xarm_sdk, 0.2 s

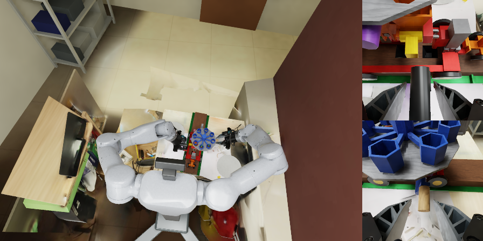R 405 -248 103, 6 70 -71, 100 -9 0, 31. L 353 -33 63, -3 -50 -87, -100 8 -1, 39. Camera -155 -47 1355, 48 3 -88, 10 -99 2
right.set_servo_cartesian([404.7, -247.7, 102.8, 180.0, -44.9, 85.1])
right.set_gripper_position(322)
left.set_servo_cartesian([352.7, -33.4, 62.6, -179.5, -29.8, -95.0])
left.set_gripper_position(402)

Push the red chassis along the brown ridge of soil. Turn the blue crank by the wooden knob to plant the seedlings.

right.set_servo_cartesian([405.5, -247.7, 102.5, 179.9, -44.9, 85.1])
right.set_gripper_position(237)
left.set_servo_cartesian([351.2, -35.2, 61.6, -179.6, -30.2, -95.1])
left.set_gripper_position(320)
